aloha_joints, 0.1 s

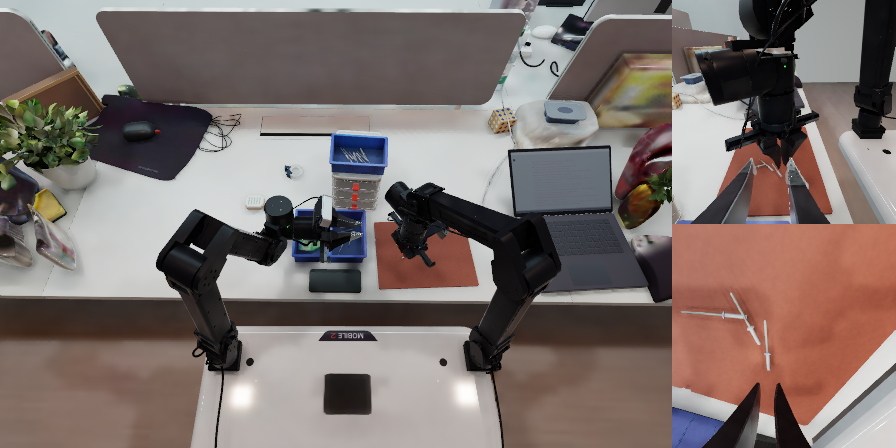R joints 33 101 68 -57 1 93, 258 -143 49, -3 -1 -100, -88 -48 3, 13. L joints -29 99 34 64 62 3, 259 -5 173, -1 -100 0, -100 1 2, 22. Camera -155 44 937, 49 0 -87, 0 -100 0
[-0.499, 1.736, 0.595, 1.109, 1.086, 0.058, 0.25, 0.568, 1.760, 1.180, -0.998, 0.012, 1.629, 0.15]

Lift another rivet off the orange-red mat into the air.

[-0.499, 1.736, 0.595, 1.109, 1.086, 0.058, 0.25, 0.566, 1.779, 1.128, -0.909, 0.019, 1.602, 0.16]
